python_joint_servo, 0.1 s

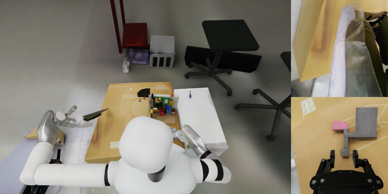R joints 5 33 -35 -90 -55 -41 23, 352 -15 2, 21 84 -50, 92 -34 -19, 37. L joints -38 85 55 -82 -31 0 -66, 384 417 113, 19 -48 -86, 19 -84 51, 70. Camera -160 33 1250, 56 -1 -83, -4 -100 -1
right.servo_j([0.094, 0.571, -0.610, -1.570, -0.962, -0.713, 0.397])
right.gripper.move(0.037)
left.servo_j([-0.656, 1.478, 0.952, -1.432, -0.547, 0.007, -1.152])
left.gripper.move(0.070)

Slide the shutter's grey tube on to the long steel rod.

right.servo_j([0.106, 0.541, -0.624, -1.538, -0.993, -0.708, 0.378])
right.gripper.move(0.036)
